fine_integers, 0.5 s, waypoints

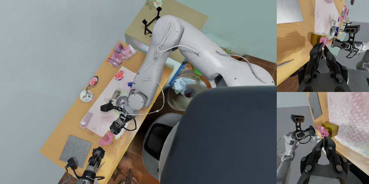R 343 70 174, 28 79 -54, -18 -51 -84, 0. L 361 176 175, 18 -82 -54, 12 -53 84, 0. Camera 228 -7 972, 10 -22 -97, -90 -43 0
34302,7002,17364,-21160,3694,-1991,0,36058,17642,17474,21308,2318,1227,0

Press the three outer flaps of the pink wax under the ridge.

34119,7532,14690,-21021,5249,-2886,0,37001,16441,14604,21305,733,336,0
